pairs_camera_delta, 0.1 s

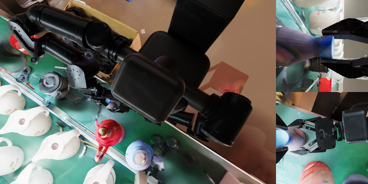R -174 45 879, 16 30 94, -25 93 -26, 32. L -173 72 973, -98 -7 20, 12 -96 26, 58. Camera 1076, 0 -27 -96

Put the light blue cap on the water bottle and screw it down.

R: position x=+1 y=+0 z=-1 rotation rx=+0.0 ry=+1.1 rz=+4.0 grip=-11 | L: position x=+0 y=+0 z=+0 rotation rx=+0.0 ry=+0.0 rz=-0.1 grip=-41
